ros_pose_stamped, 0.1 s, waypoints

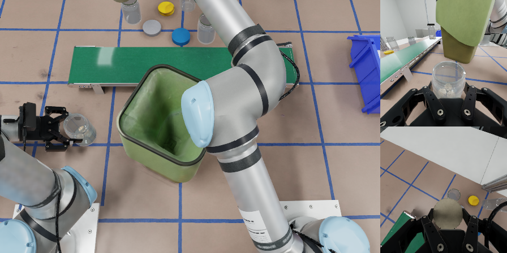R 774 189 208, 32 17 -93, 48 -88 1, 76. L 347 312 61, 16 -88 -45, -98 -18 0, 76. Camera 0 -5 926, 38 -3 -93, -2 -100 3
right_pose: {position: {x: 0.7741, y: 0.1894, z: 0.2078}, orientation: {x: -0.953, y: -0.242, z: -0.177, w: 0.042}}
right_gripper: {position: 0.0757}
left_pose: {position: {x: 0.3469, y: 0.3120, z: 0.0605}, orientation: {x: 0.653, y: -0.547, z: 0.402, w: 0.336}}
left_gripper: {position: 0.0757}

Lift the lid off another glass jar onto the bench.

right_pose: {position: {x: 0.7739, y: 0.1895, z: 0.1783}, orientation: {x: -0.952, y: -0.248, z: -0.177, w: 0.044}}
right_gripper: {position: 0.0356}
left_pose: {position: {x: 0.3463, y: 0.3112, z: 0.0603}, orientation: {x: 0.653, y: -0.548, z: 0.399, w: 0.337}}
left_gripper: {position: 0.0349}
